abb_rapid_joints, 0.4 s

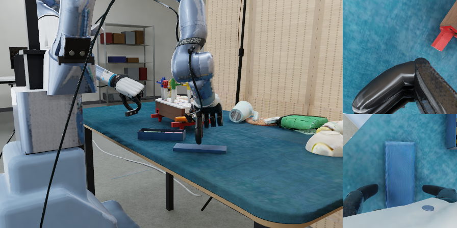R joints 48 -78 -40 -74 -85 79 2, 303 -297 37, -19 17 -97, 69 72 -1, 69, tips -10 82 130, -22 138 146, -25 79 89, -39 79 74, -58 82 68. L joints -44 -77 11 -93 96 57 41, 315 165 53, 8 -4 -100, 42 -90 7, 17, tips 2 98 117, 24 113 142, 24 77 86, 39 75 74, 56 75 66. Camera -234 -966 266, 54 82 -18, 84 -55 0
T_ROB_R: MoveAbsJ [47.5,-77.6,-40.3,-74.2,-85.3,78.8,2.3], vmax, fine, tool0;
T_ROB_R: g_MoveTo 68.8;
T_ROB_R: Set_thumb [-9.5,82.4,130.0];
T_ROB_R: Set_index [-22.4,137.9,146.4];
T_ROB_R: Set_middle [-24.7,79.0,88.6];
T_ROB_R: Set_ring [-39.0,79.1,73.7];
T_ROB_R: Set_little [-57.6,82.2,68.1];
T_ROB_L: MoveAbsJ [-43.9,-77.4,11.3,-92.5,95.7,56.7,41.3], vmax, fine, tool0;
T_ROB_L: g_MoveTo 16.8;
T_ROB_L: Set_thumb [2.2,98.3,116.8];
T_ROB_L: Set_index [23.7,113.0,142.2];
T_ROB_L: Set_middle [24.2,77.4,86.5];
T_ROB_L: Set_ring [39.5,74.9,74.3];
T_ROB_L: Set_little [56.2,75.2,65.8];

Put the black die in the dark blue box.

T_ROB_R: g_MoveTo 74.6;
T_ROB_R: Set_thumb [-9.5,82.7,129.8];
T_ROB_R: Set_index [-22.4,137.3,146.4];
T_ROB_L: MoveAbsJ [-55.5,-84.6,9.8,-86.2,106.0,57.4,40.5], vmax, fine, tool0;
T_ROB_L: g_MoveTo 0.0;
T_ROB_L: Set_index [23.7,112.8,142.1];
T_ROB_L: Set_middle [24.2,77.4,86.4];
